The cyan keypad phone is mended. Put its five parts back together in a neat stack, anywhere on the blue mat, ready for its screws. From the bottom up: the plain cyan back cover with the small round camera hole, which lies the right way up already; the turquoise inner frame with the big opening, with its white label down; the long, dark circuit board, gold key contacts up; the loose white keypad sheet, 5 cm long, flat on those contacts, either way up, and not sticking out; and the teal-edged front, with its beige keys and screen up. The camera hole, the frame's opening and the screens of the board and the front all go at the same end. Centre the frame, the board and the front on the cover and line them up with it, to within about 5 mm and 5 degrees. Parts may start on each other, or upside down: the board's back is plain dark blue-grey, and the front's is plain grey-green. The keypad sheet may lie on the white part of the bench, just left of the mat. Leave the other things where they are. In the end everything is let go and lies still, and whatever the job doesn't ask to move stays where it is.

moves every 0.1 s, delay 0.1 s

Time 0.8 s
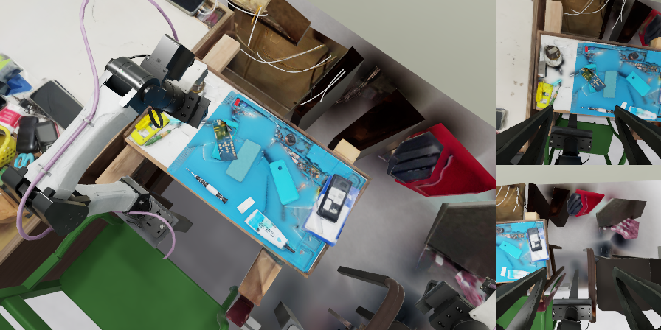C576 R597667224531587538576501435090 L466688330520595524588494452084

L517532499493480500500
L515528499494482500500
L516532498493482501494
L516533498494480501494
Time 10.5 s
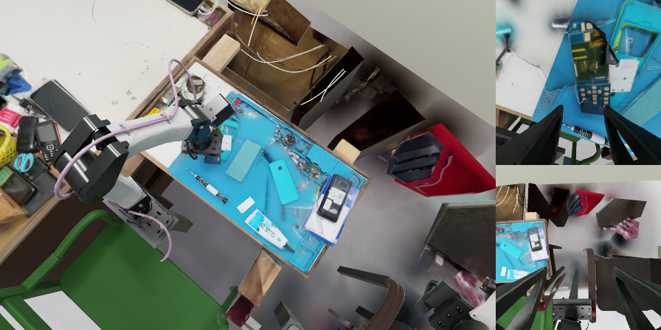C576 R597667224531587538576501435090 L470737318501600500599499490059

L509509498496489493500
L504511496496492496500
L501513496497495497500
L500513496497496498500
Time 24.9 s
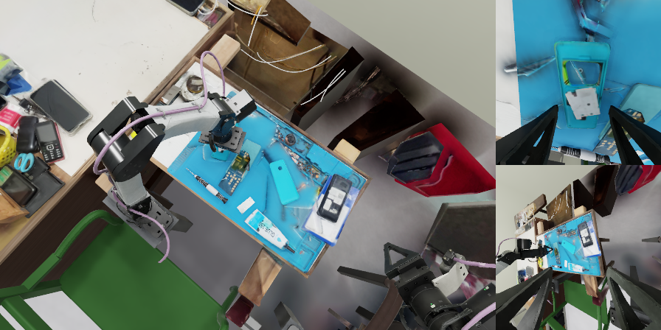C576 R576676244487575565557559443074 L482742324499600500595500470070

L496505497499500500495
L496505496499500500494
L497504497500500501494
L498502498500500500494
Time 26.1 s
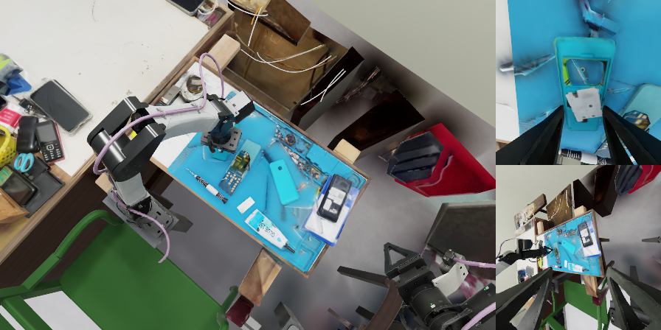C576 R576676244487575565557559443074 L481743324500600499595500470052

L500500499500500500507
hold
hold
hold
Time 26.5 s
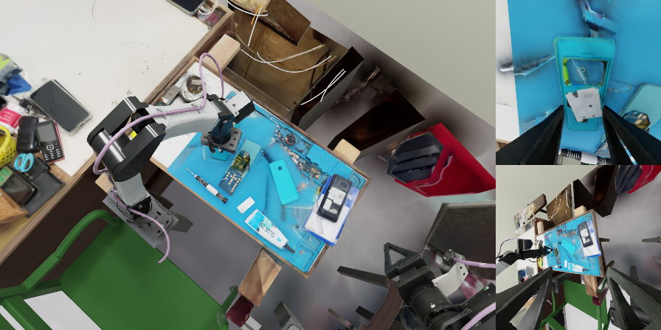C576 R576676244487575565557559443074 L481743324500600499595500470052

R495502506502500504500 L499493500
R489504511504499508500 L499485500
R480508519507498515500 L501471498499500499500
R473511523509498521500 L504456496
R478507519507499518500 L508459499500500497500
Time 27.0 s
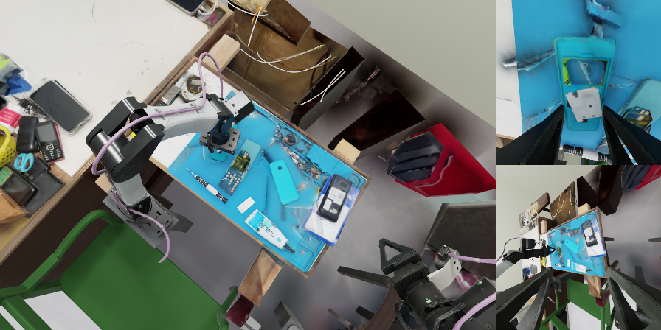C576 R573678247482572567554564446074 L480741323498600498595501470052

R481502518508498517500 L514459494497498493500
R482500519509498517500 L516462484492497491500
R480504519508497518500 L519461479490496489500
R476507521509495521500 L525460476488495485500
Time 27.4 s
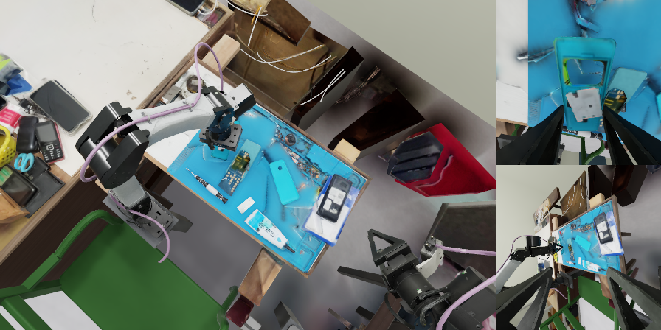C576 R567680252471564571545575452074 L483731321503600495596495471052

R474506525510493523500 L528461473485493482500
R472507527512490523500 L530465472482493480500
R471506529514488523500 L531467472481493479500
R471504528518486519500 L531467473480493478500
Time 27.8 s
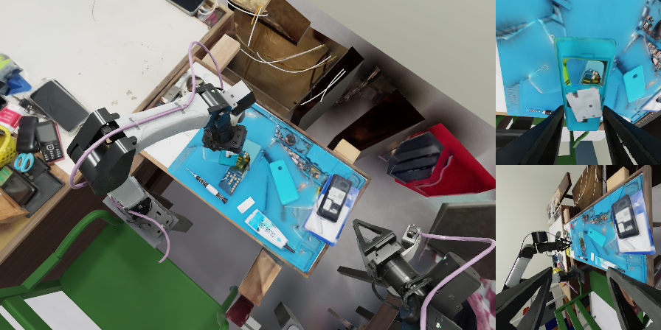C576 R559684259454551573533586461074 L489724313518597481595478478052

R472502527520485515500 L531467474480493477500
R475499525523485509500 L530468475480494476500
R478496524525485505500 L529470475479495476500
R481495521527486501500 L528471476480497475500
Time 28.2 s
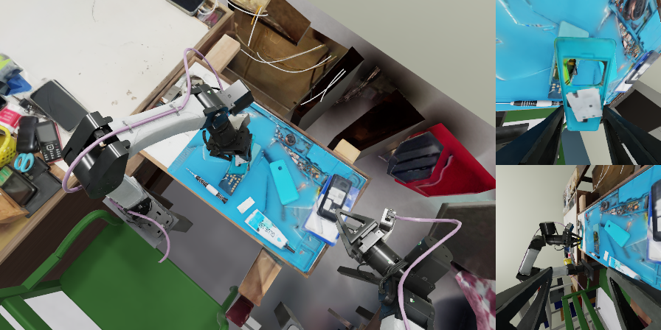C576 R550688266439532572525595479074 L496718305536587465590458490052

R483495519527486498500 L529470478480498474500
R484495516528488496500 L529468480482500472500
R484495515528488494500 L530466481484501470500
R483496514528490493500 L529465482488504468500
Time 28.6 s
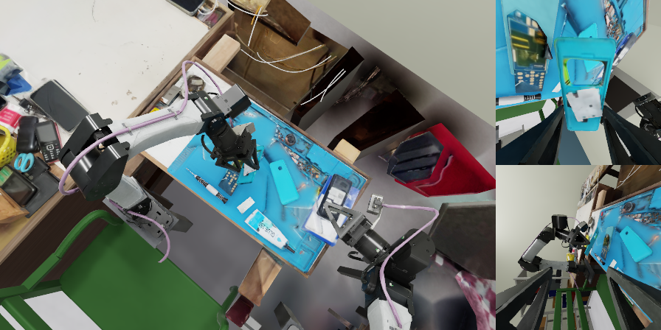C576 R545689272430516570527596505074 L502715297552570451581441501052

R483495514529491492500 L528464482491506467500
R481495514524493493500 L528464484496508466500
R479494515520495494500 L527464484499509465500
R485493510513497496500 L525465485503510465500
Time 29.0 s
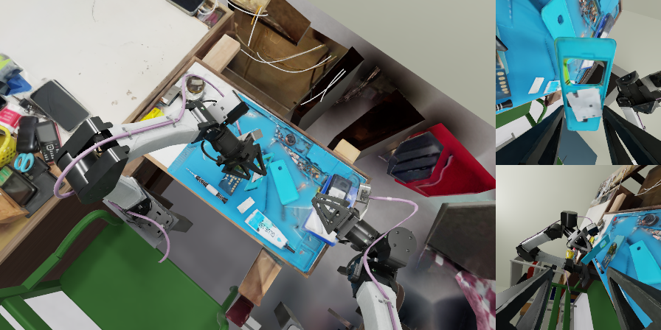C576 R539690277424505565531590529074 L507711292564551443565424505052

R494495507508500498500 L523465488506510465500
R502496505504502500500 L521465489509510465500
R504499505502502500500 L520466490511510465500
R505502504 L519466491513510465500
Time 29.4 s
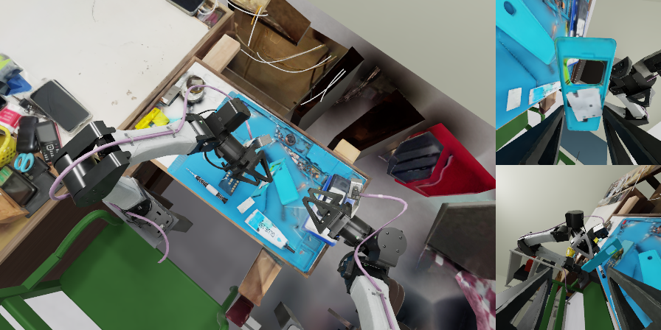C576 R534688278422501563532586539074 L512708288571537440545411498052

R505503504 L518466491515509464500
R503502504 L517466491516509464500
R502500503 L516467490516508465500
R502499502 L517467491517508465500
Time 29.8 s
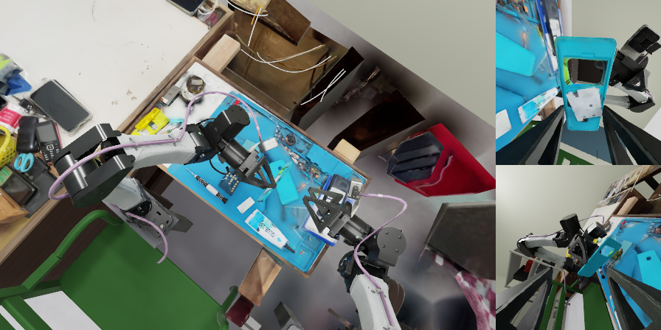C576 R535689279423501563532586538074 L516705284575525438521403485052

L517469490517507466500
L515472490515506469500
L513473491513505472500
L512474493512503475500
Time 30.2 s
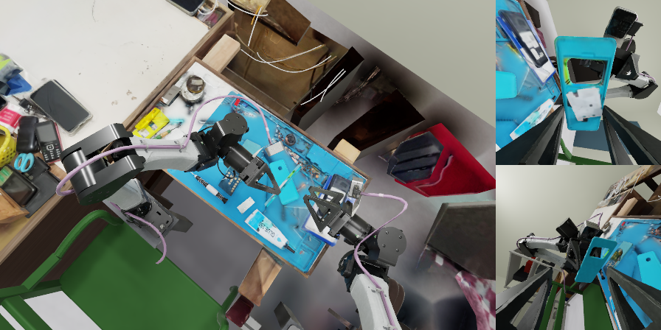C576 R535689279423501564533586539074 L519701281576515437496404473052

L510476495510502478500
L509478496509501480500
L509480496508501482500
L510480496508500483500
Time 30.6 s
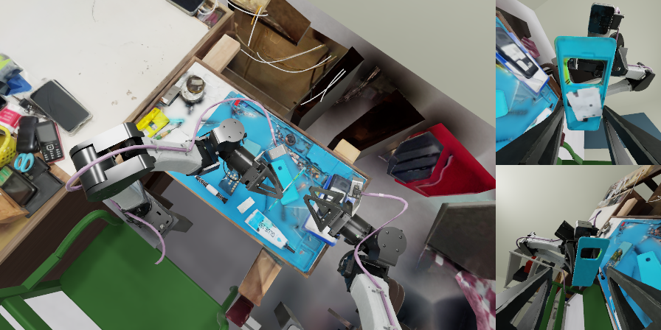C576 R535689279423501564533586539074 L521698279576508436481407467052

L508482497507500485500
L506484499505500488500
L504487501504500491500
L504488501503500493500
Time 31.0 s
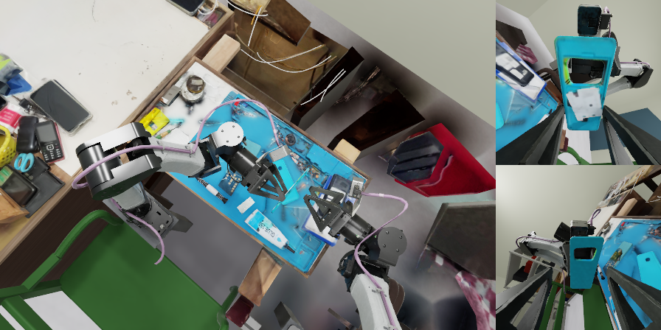C576 R535689279423501564533586539074 L523696278576504435474410464052

L503489501503500493500
L503489501503500493500
L503490501503500494500
L503493501502500496500
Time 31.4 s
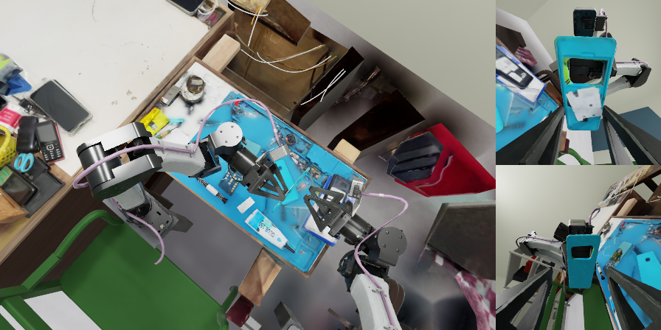C576 R535689279423501564533586539074 L523695278576503435471412462052

L503494501501500497500
L502495501
L502496500
L502498500
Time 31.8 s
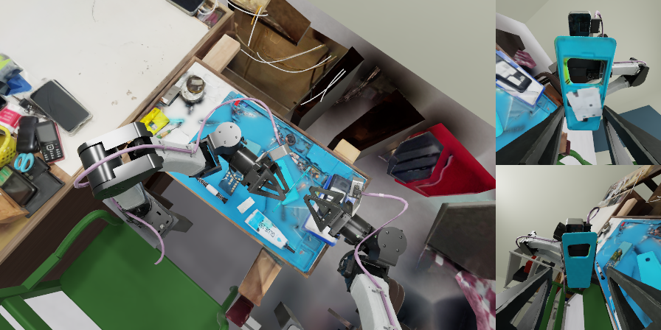C576 R535689279423501564533586539074 L523694278576501435469413461052

hold
hold
hold
hold
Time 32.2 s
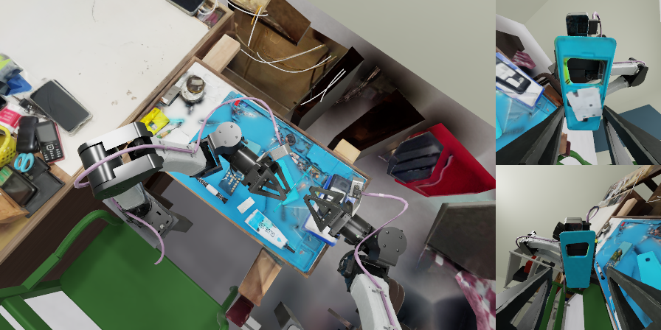C576 R535689279423501564533586539074 L524693278576501435468413461052

R495500505497501501500
R491500508495501502500
R490500511494501503500
R489500510495501503500
R490501509496501502500
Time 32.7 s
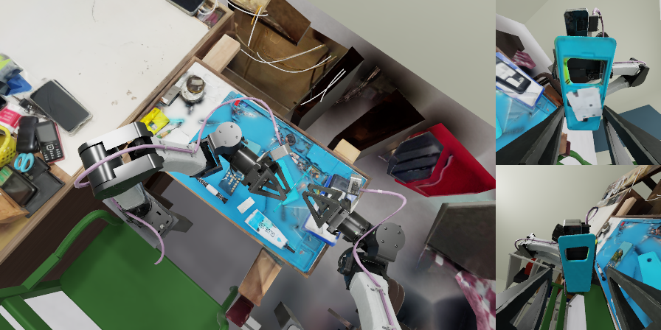C576 R534688281423502564532588536074 L524694278576501435468413461052

R491502508496501502500
R492501508497501501500
R492500508497501501500
R492500507497501501500
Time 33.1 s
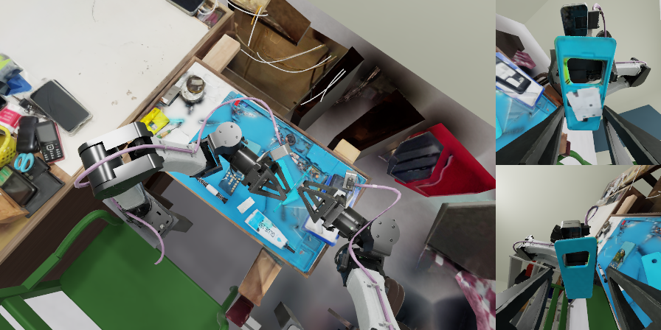C576 R532688283423502564531589534074 L524694278576501435468413461052

R494501505
R496502503
R497502502
R497501501
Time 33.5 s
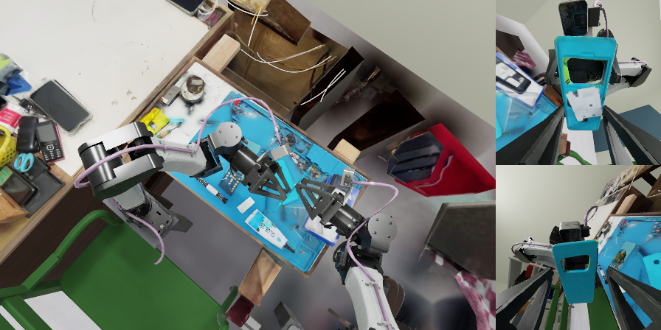C576 R531688285424503565531589532074 L524694278576501435468413461052

R497501501499500501495
R497500500500500501495
R498500500500500500494
R499499500501500500494
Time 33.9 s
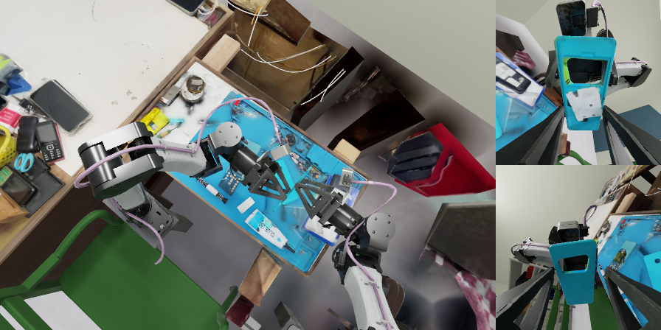C576 R530689285424504565530590531069 L524694278576501435468413461052

R500499500501500500494
R500498499501500500494
R500499499501500500494
R500500499501500500494
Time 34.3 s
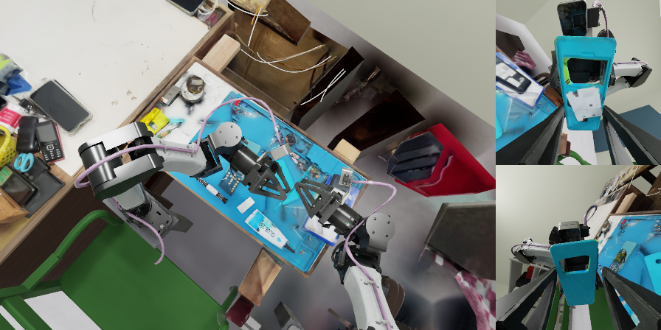C576 R530689285424503565530590531060 L524694278576501435469413461052

R500500499500500500494
R500501499499500500494
R500502499499500500494
R500502499499500500494
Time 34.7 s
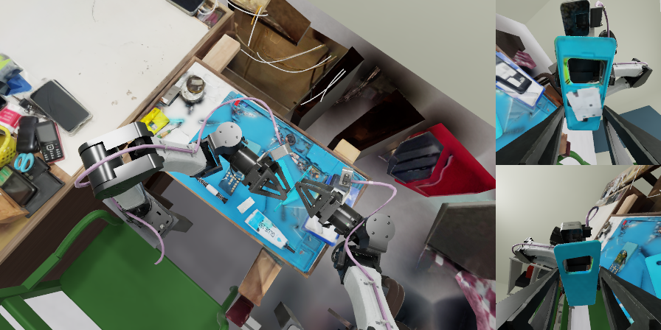C576 R530688285424502565531590532054 L524694278577501436469413462052

R500502499499500500495
R500502499499500500507
R500502499
R500502499
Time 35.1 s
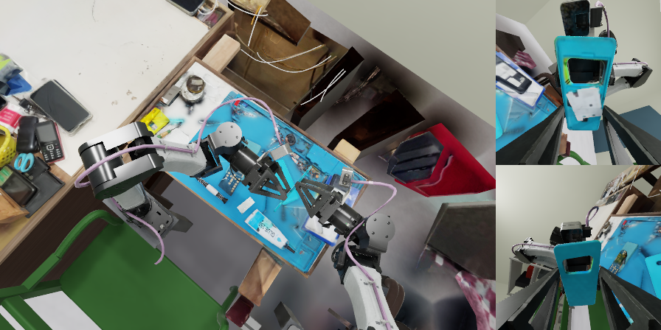C576 R530688285424503565531590532053 L524694278577501436469413462052

R500502499
R500502499
R500502499
R500502499
R500502499
R500502499
R500502499
R500502500
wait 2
L499499500501500500515
L499499500501500500515
L500499500501499499510
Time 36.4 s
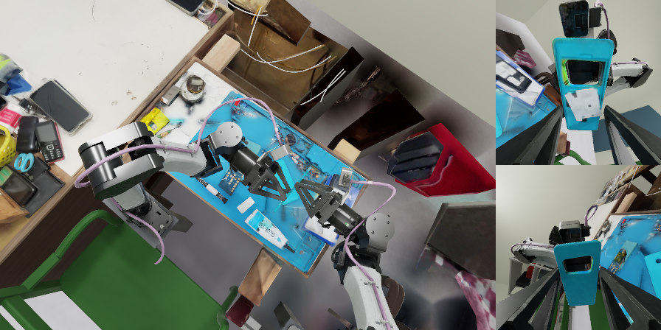C576 R530690285424504565530590530053 L524694278576501435469413462061

R501493502503500499500 L500498501
R501492502504500499500
R501492502504500499500
R507495498500500499500 L491499509499499501500
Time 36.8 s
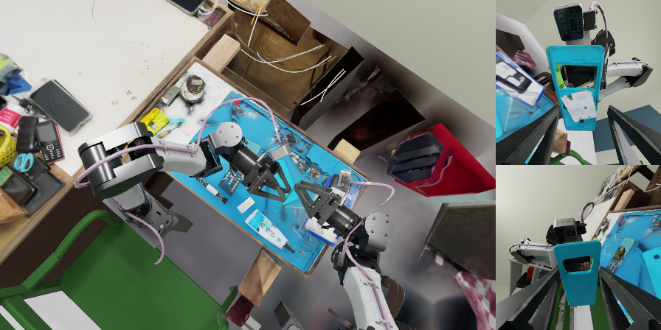C576 R530691284424505565530591529053 L524694278576501435469413461066

R514499495496500499500 L481499517498499503500
R513507498488500498500 L477499518494500509500
R511512502481501497500 L477503515489500516500
R505515505477500496500 L482508506485502522500
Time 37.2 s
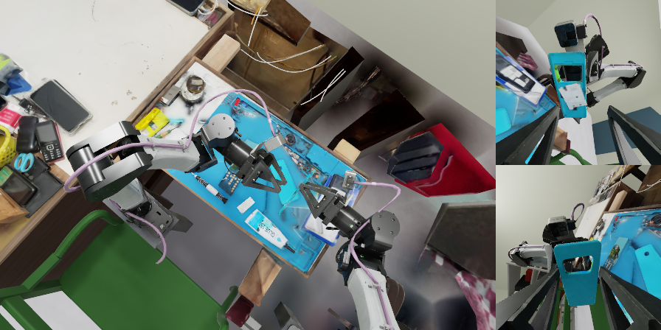C576 R534692285425510566532592522053 L520691283578501437470413461066

R504521505473501495500 L486512504482501526500
R504527503472502491500 L489512504480500528500
R502532501472502488500 L491510505480499527500
R501537500473500484500 L492509505479498527500
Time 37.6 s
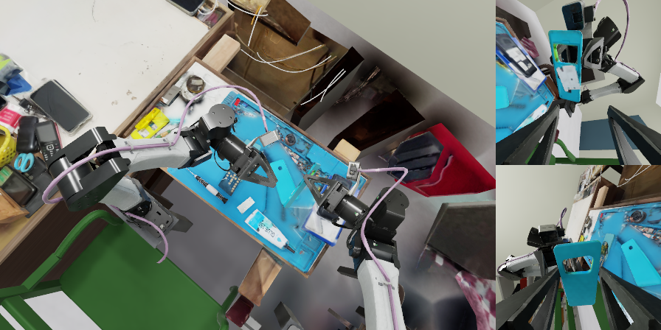C576 R537694289429528564539592504053 L516691284577508437488405472066

R501541498473499482500 L491509505479498528500
R502541497476498479500 L491508505479497528500
R503537495479496478500 L490506505479497527500
R503534495481494477500 L489507504479496527500
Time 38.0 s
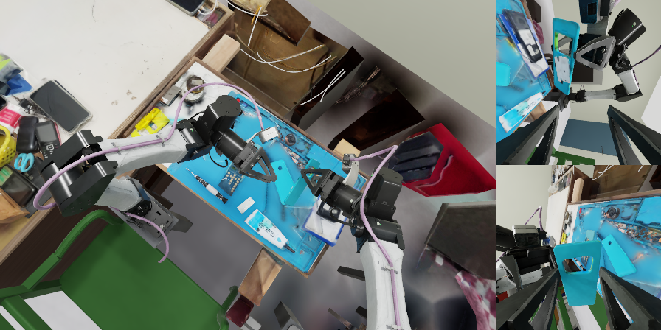C576 R537701292437553557556582487053 L515691286576515437509401487066

R504531496483492476500 L489507504479496527500
R504530495485490476500 L489506504479495528500
R504529494485489476500 L489506505480494528500
R504528493486488476500 L488506505481493528500
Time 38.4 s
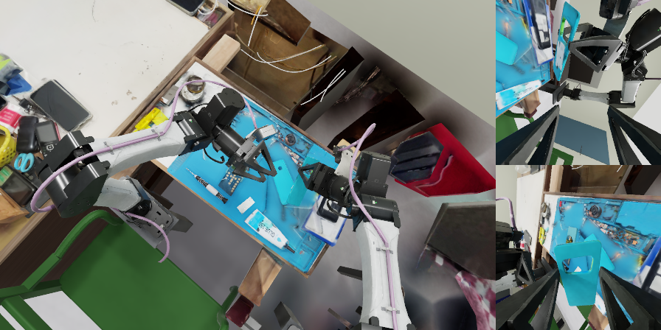C576 R538707295449573545575564483053 L513691288575522437530405503066

R505527494486487477500 L487507506481492529500
R505526493486485478500 L486508506482491529500
R506526493486484478500 L486508507483491529500
R506526492486483479500 L484508507483490530500
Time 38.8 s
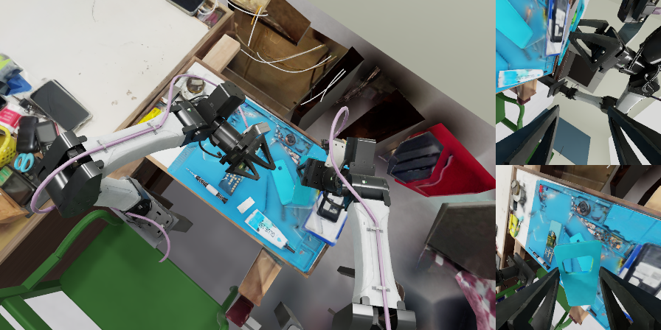C576 R540713297463587534590543490053 L511690290573530439549414517066

R506525492486482480500 L484508508484489531500
R505525492486481481500 L482510509485489532500
R506525492486480481500 L481511509485488533500
R506525491485479482500 L479513510487488533500
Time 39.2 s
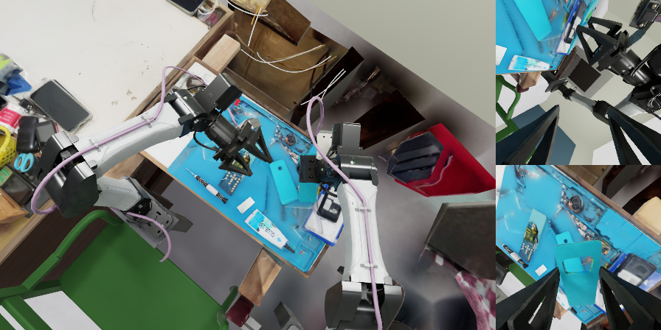C576 R541718300477595522597523504053 L508688294571541443564428528066

R506525490485479483500 L477514511488487534500
R506527491485480486500 L474517513490487532500
R507528489485481488500 L472519514491488530500
R506527489486484490500 L473521513492490527500
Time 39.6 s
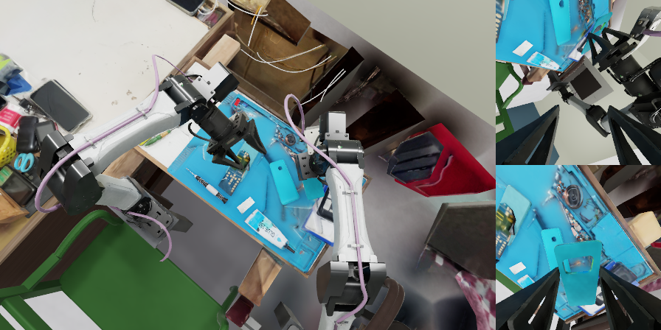C576 R543724303490599512597507522053 L503688298567554449574445538066

R504520487487489493500 L479519507492493521500
R503517487489493496500 L483518504492495515500
R501515489491495498500 L485517502493497511500
R501516489492497499500 L487517503493497509500
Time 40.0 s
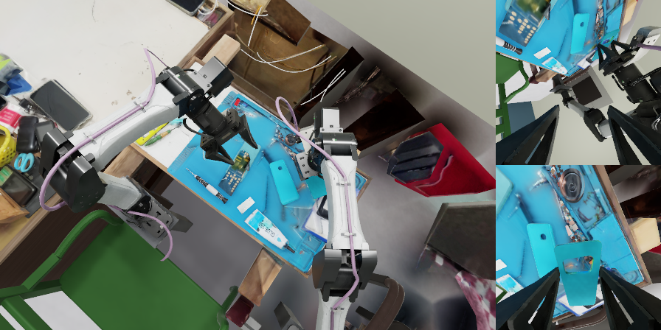C576 R544728303496600506595502533053 L498691302562563452578456544066

R501518490492498499500 L488518502493498509500
R501518491492498499500 L488519500493498509500
R501518493493498500500 L488520499493499508500
R501517493493499500500 L487520499492499508500
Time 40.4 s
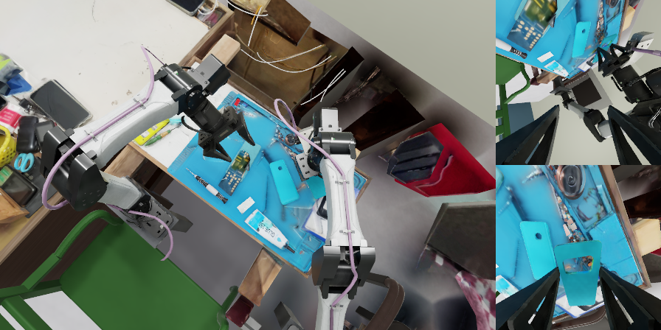C576 R545731304497600505594501535053 L497693304561564454578457545066

R501515491493499500500 L488518498492499508500
R500512491493500500500 L490516497492498508500
R500510490494500500500 L491514495492499508500
R500509490494500500500 L491514494492499508500
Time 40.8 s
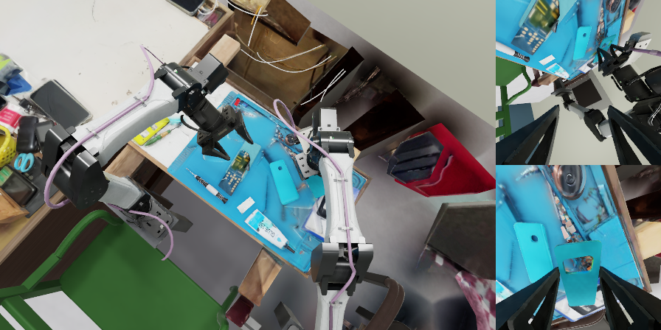C576 R545733304498600504593501537053 L496694305561564454579457544066

R500509489493501501500 L492513494492499507500
R499509489493501501500 L492513495492498507500
R499508489494501501500 L493511495493498506500
R499505491495500500500 L495507497495499505500
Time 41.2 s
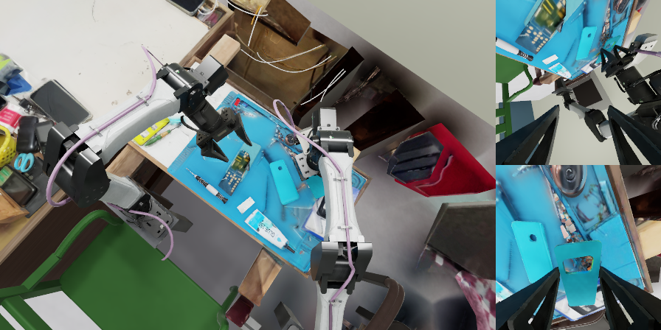C576 R545734304498600502593501537053 L495696304559565452580461546066

R500502494 L498502498497499503500
R500502496
hold
hold
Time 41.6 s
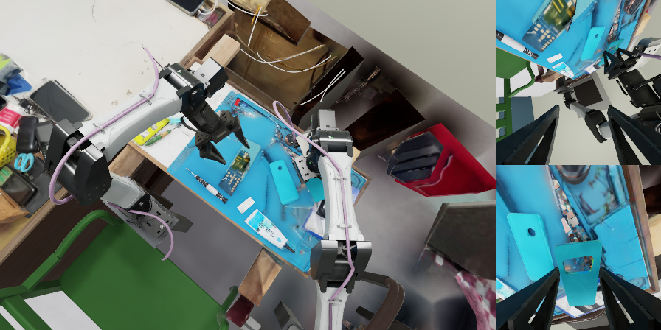C576 R545735301498600498593503537053 L494698303557565450581465548066

R500498502
R500498502
R500499502
R500499502
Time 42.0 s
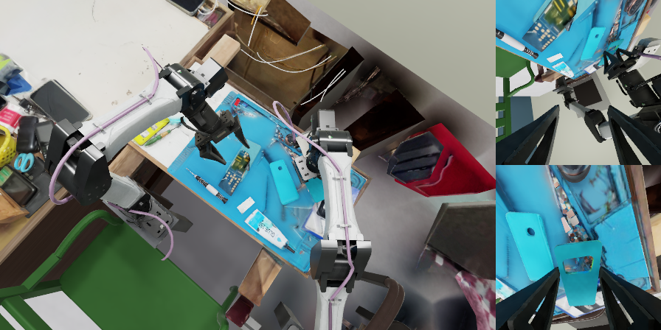C576 R545735301498600497593503537053 L494698303557565450581466548066

R500499502
hold
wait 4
R488501501501501500500
R477502502501502500500
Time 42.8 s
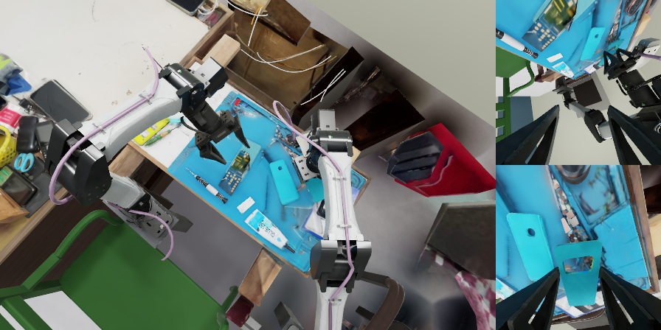C576 R545735302498600498593503537053 L494698304557565450581466548066

R464503502500503500500
R458505501500503501500
R462505501500504501500
R472505499499504501500
